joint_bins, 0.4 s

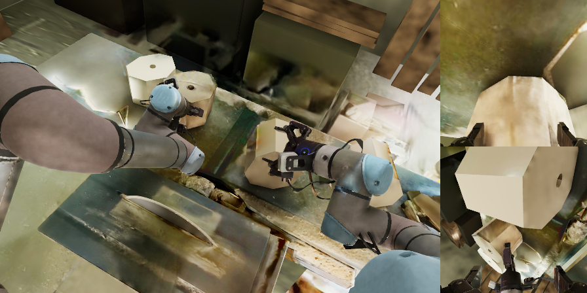R joints 83 -79 126 -175 -43 -85, 577 -93 223, 51 67 -53, -80 16 -57, 88. L joints 65 -51 100 -175 -74 -19, 776 216 65, 64 0 -76, 0 100 0, 88. Camera 18 -4 868, 62 5 -78, 22 -97 11

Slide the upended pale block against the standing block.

124 128 130 130 132 127 255 128 129 127 128 128 128 255
